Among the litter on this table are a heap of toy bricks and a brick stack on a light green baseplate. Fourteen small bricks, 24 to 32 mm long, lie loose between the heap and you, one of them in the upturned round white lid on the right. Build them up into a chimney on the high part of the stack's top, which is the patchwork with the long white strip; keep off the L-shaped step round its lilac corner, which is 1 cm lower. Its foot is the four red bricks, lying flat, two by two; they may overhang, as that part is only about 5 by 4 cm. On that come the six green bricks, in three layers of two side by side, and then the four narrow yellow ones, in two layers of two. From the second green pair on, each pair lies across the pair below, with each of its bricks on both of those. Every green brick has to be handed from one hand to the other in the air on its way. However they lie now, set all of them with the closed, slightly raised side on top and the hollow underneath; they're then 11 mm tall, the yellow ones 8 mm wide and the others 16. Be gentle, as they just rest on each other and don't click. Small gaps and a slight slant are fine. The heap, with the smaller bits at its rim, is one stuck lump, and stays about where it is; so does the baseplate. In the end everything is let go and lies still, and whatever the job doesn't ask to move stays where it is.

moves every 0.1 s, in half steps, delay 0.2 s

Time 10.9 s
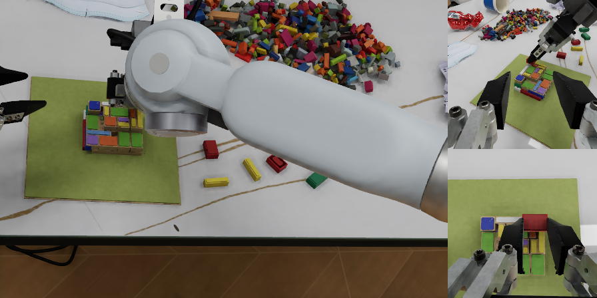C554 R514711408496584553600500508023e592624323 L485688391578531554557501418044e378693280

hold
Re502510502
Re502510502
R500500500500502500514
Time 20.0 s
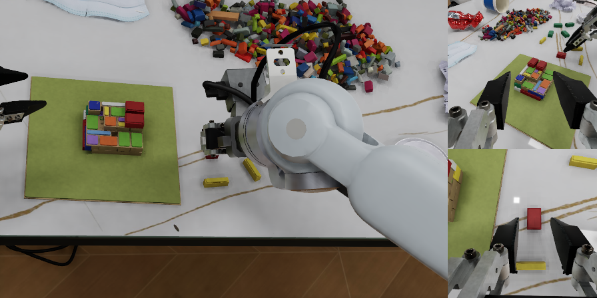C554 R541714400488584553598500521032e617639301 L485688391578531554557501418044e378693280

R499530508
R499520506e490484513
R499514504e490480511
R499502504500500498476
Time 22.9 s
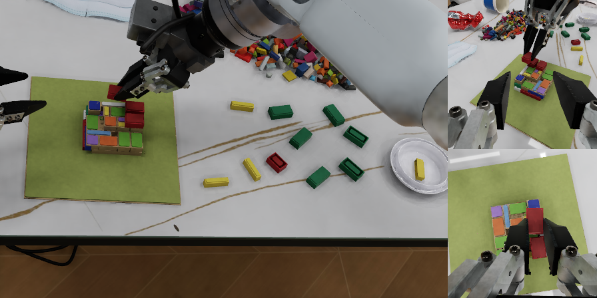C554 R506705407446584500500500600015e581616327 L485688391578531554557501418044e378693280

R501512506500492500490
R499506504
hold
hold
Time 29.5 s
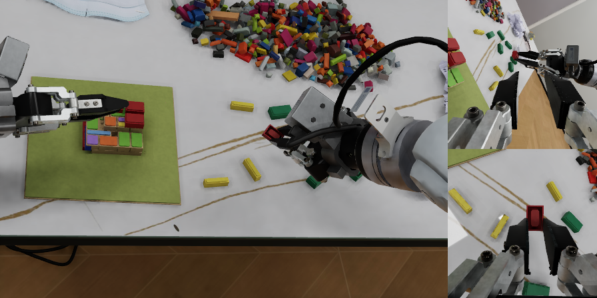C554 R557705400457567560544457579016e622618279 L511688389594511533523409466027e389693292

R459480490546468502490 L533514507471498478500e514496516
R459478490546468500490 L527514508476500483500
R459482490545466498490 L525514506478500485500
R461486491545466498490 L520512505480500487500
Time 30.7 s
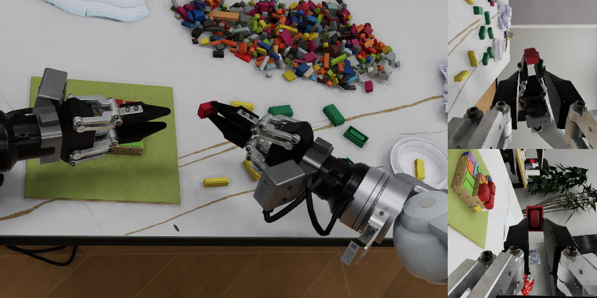C554 R533692396413504549502401511016e621631293 L523693391595500533500400500027e396694297

R486510498512490498490
R492508499506494499490
R496508499
R500506500
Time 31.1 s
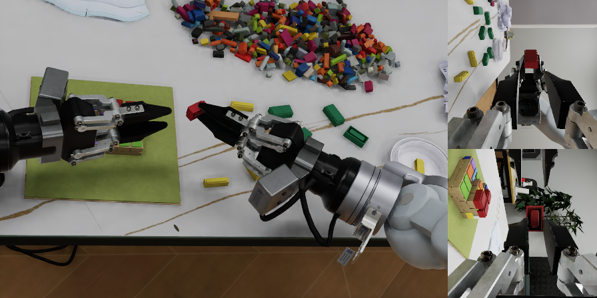C554 R530693395409500542500400499016e617632299 L523693391595500532500400500027e395693297

R498506498
R498506498
R498504498
R500504498
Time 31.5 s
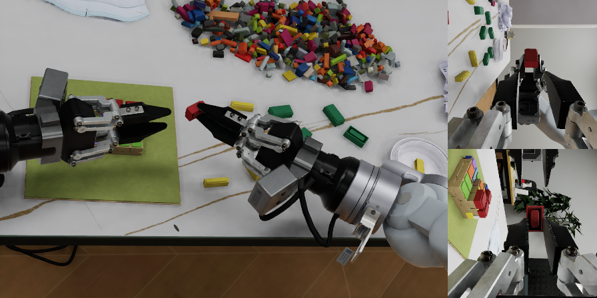C554 R530693396409500542500400499016e617632300 L523693391595500532500400500027e395692297

hold
hold
hold
hold
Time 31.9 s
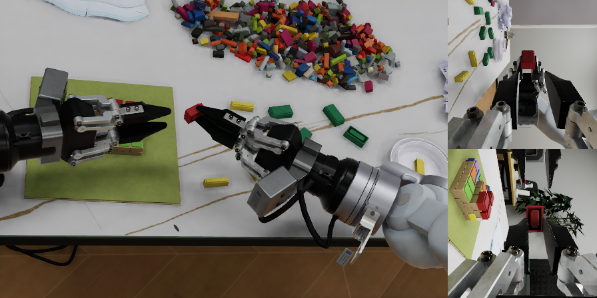C554 R530694395409500541500400500016e616632300 L523693391595500533500400500027e395692298

L506502503
L511504508502500498500
L519502509
L523504507
L523504507
L523502507e514486518
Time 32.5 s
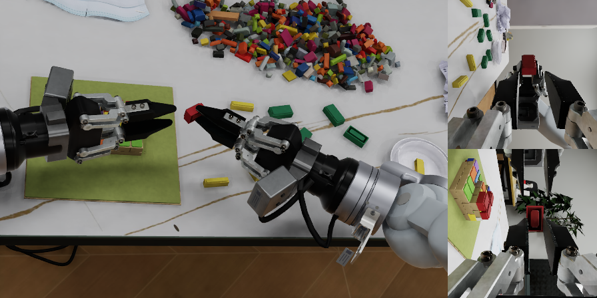C554 R530694395409500541500400500016e616632301 L526693393594499533499400499027e397692299

Re493488509 L517500506e508484515
Re491486509 L514500504
L508500501500500500480
L504500499500500500480
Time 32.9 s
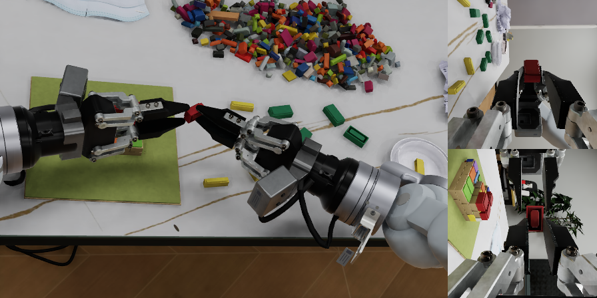C554 R530694395409500541500400500016e616631301 L529693394594499533499400499027e399691301

L502500498500500500487
L502500498500500500494
L502500498500500500494
L502500498500500500494
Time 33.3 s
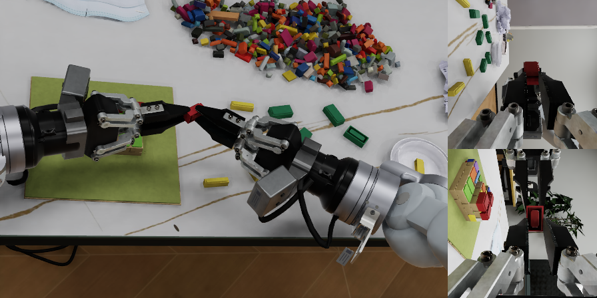C554 R530694395409500541500400500016e615630302 L529693394594499533499400499015e400691302

hold
hold
R500500500500502500514
R500500500500502500511
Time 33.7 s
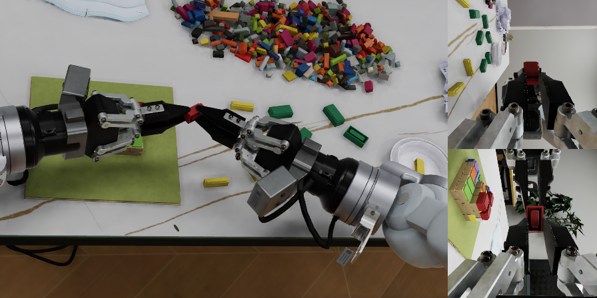C554 R530694395409500541500400500016e615630302 L529693394594499533499400499015e400691302

R500500500500500500508
hold
hold
hold
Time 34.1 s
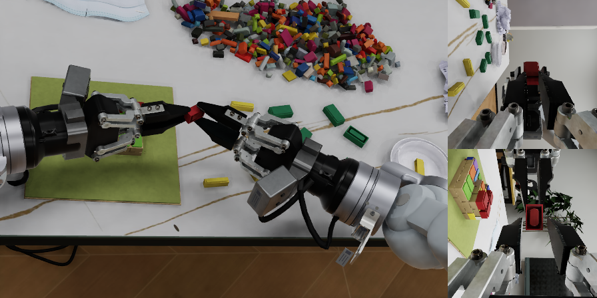C554 R530694396409500542500400500025e616630301 L529693394594499533499400499015e400691302

hold
R502500498
R505500497
R515500492
R526498489
R540496491486510500500 L490496497508504503490e487480506
R547492496474518498500 L481492493513506506490e479470505
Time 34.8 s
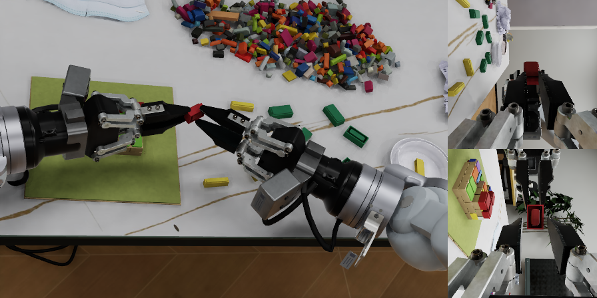C554 R532694394409500542500400500025e618630298 L529693394594499533499400499015e399690302

R554492501462526497500e540486413 L467494502527506512490
R559498510452532497500e537492404 L465498503536510515490
R563504513450534497506 L464502509544514518490
R564508517450534497506 L459506517548514521490
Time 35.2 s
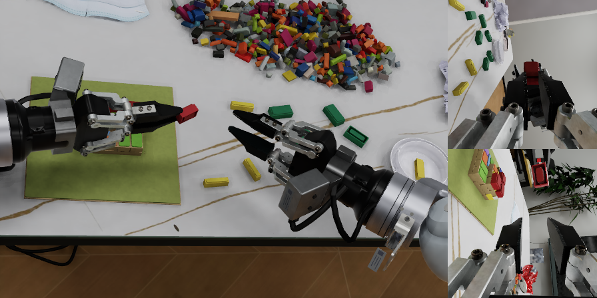C554 R545695396419517556499404528025e623628285 L525692392596500526505402480015e397685303

R569510524448534495500e503470466 L459512521548512521490e494440525
R577516527448534493500e494460487 L463512521548514521490e498436526
R577516531450534495500 L461516523549514523490
R580522533448534493500 L462516525550512521490
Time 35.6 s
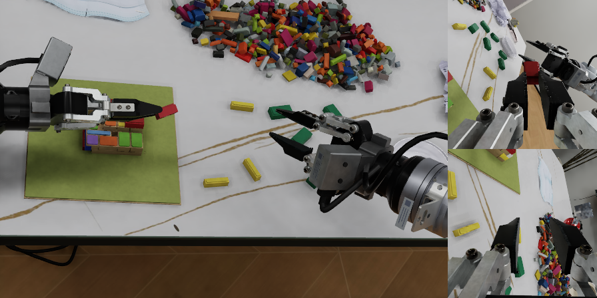C554 R559698400435542563509422562031e625622277 L519694394599507516514417446014e396676307

R580524535447536491500e474464539 L464518523550514521490
R580526535447536491500e473474551 L467518522550514521490
R574520536448536495500 L466516524552514521490
R575520539450536493500 L467520520550514521490
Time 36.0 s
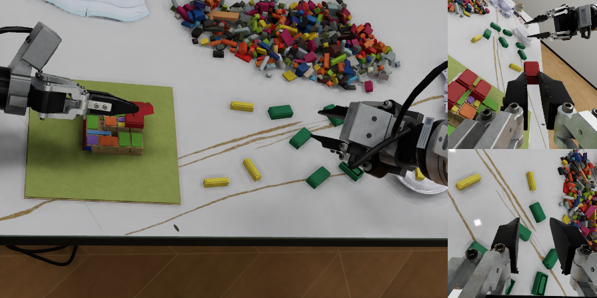C554 R575704406453569555525451583031e619613285 L513697397598517509517445418014e398668311

R572526536449536491500 L473520519550514521490
R568528534449536491500 L475520517548514519490
R552522529455532492500 L482516512540512516490
R543520524463528493500 L484516510532510515490
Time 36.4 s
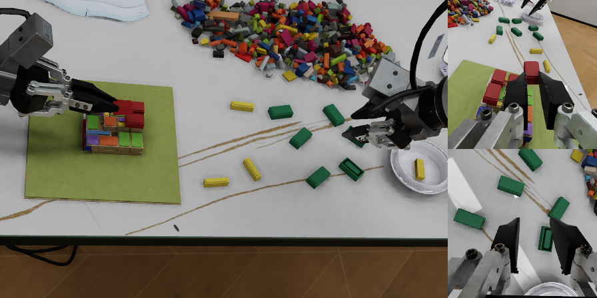C554 R588710411468589534546483587031e607609301 L508702400596529507512481403014e400663313

R526516518475520494500e457534561 L491514507523508511490
R516516514484514496500 L494514503515504506490e502508500
R507508507492506499500 L496510501508502503490e498512498
R501502504
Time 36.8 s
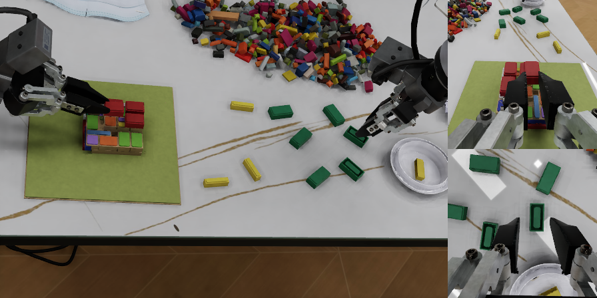C554 R593714414476595519558499581031e597612315 L506705401593535507508500400014e401661314

hold
hold
hold
hold
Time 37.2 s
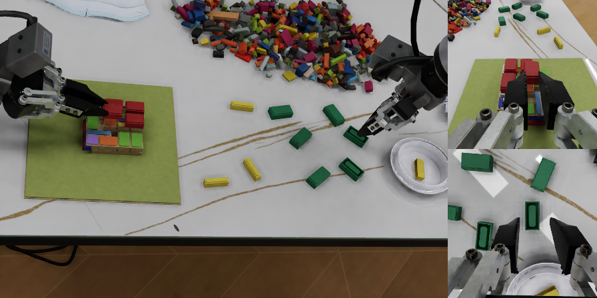C554 R594714414476596518559500581031e595614318 L506705401593535507507500400015e401662314

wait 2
R498512500 L503512505500500500507
R494524501500498502500 L507526507
R496528501 L505526505
R497526504 L501520504
R499516506 L499508504
R499512504 L500504500
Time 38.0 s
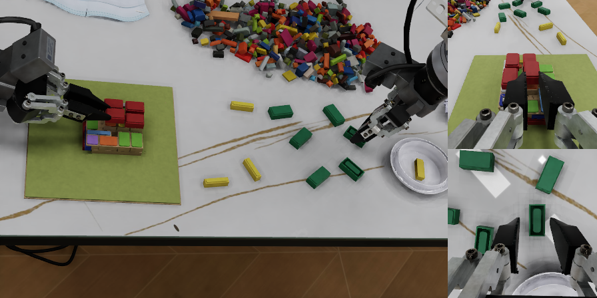C554 R592719415475595517558501581031e595616319 L507709402593535507508501400015e403664315

R500504502502498498477
R500502502502498498477
R500500500500500500484
R502498502500500500493
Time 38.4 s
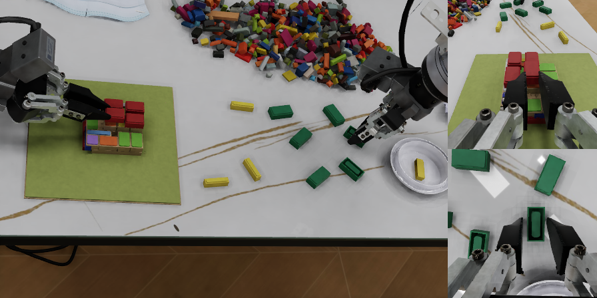C554 R592720415475595517558500582016e595617319 L507709402593535507508500400015e404664315

R502498500500500500493
R500500500500500500493
L500502500500500500514
L500502500500500500506
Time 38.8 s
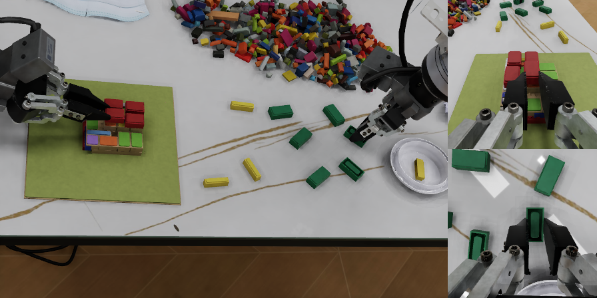C554 R592720415475595517558500582016e595617319 L507709402593535507507500400015e404664315

hold
hold
hold
hold
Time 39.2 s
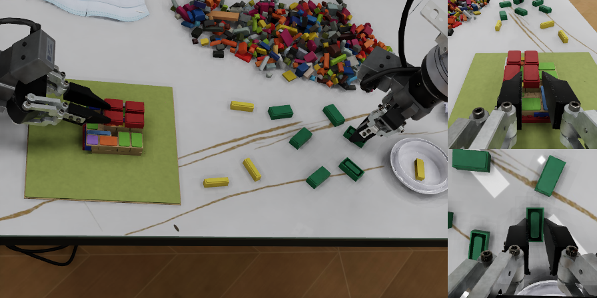C554 R592720415475595517558500582016e595617319 L507709402593535507507500400021e404664315

hold
R502486500
R502474500
R496462501507500507490 L498496500
R492458501513500512490 L496490499
R478456495521500523490 L492480499
